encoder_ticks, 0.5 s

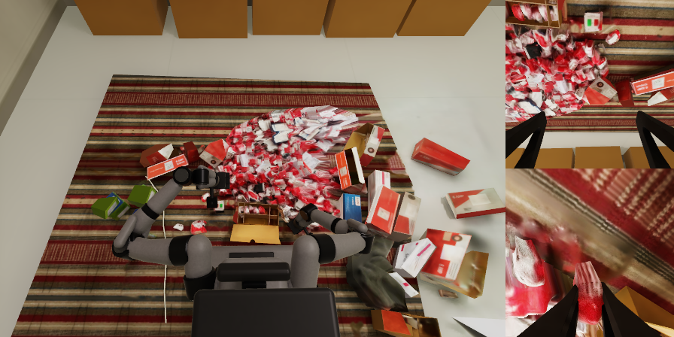R joints -36 55 -72 -96 -116 -48 -10, 302 -229 71, 2 5 -100, -54 84 3, 20. L joints -30 65 -15 -136 -28 -46 -92, 407 157 407, 32 2 -95, -2 100 2, 89. Camera -92 9 1460, 47 -1 -88, -1 -100 1
1641,2674,1229,956,727,1504,1936,20,1712,2783,1873,495,1731,1520,1001,89

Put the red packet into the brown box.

1623,2730,1260,817,1314,1729,1456,0,1712,2783,1873,495,1731,1520,1001,89
